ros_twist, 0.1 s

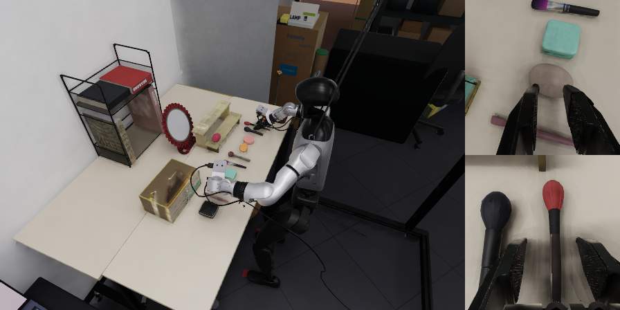R 305 -282 11, 74 0 -67, -1 -100 -1, 47. L 306 190 67, 16 -69 -71, -97 -24 1, 23. Camera -14 859 974, 26 -65 -71, -93 -37 0

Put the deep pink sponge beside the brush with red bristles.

right_twist: {linear: {x: 0.000, y: 0.000, z: 0.000}, angular: {x: 0.00, y: 0.00, z: 0.00}}
right_gripper: {position: 0.048}
left_twist: {linear: {x: 0.000, y: 0.000, z: 0.000}, angular: {x: 0.00, y: 0.00, z: 0.00}}
left_gripper: {position: 0.023}
